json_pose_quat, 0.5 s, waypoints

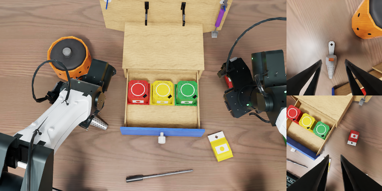R 294 -184 153, 36 22 -91, 49 -87 -2, 27. L 284 230 74, 21 33 -92, 90 -43 5, 57. Camera 11 34 915, 35 2 -94, 1 -100 -2
{"right": {"position": [0.294, -0.184, 0.153], "rotation": [0.063, -0.945, -0.244, -0.208], "gripper": 0.027}, "left": {"position": [0.284, 0.230, 0.074], "rotation": [0.087, -0.826, -0.526, -0.181], "gripper": 0.057}}

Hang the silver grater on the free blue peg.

{"right": {"gripper": 0.026}, "left": {"position": [0.275, 0.225, 0.053], "rotation": [0.083, -0.842, -0.514, -0.143], "gripper": 0.058}}
